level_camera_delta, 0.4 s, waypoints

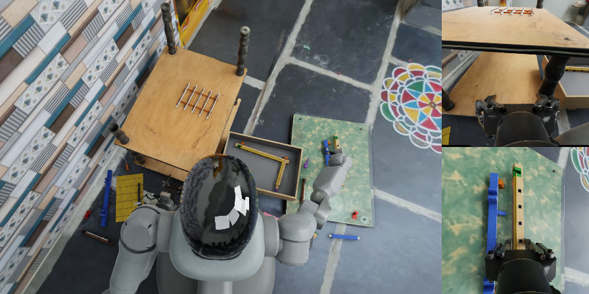R 724 1472 456, 42 88 23, 91 -42 -3, 30. L -183 1297 340, 19 60 78, 97 -1 -23, 97. Camera 1533, 2 93 36, 100 -2 0

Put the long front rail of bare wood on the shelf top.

R490430540507477509470 L495445455507516502459
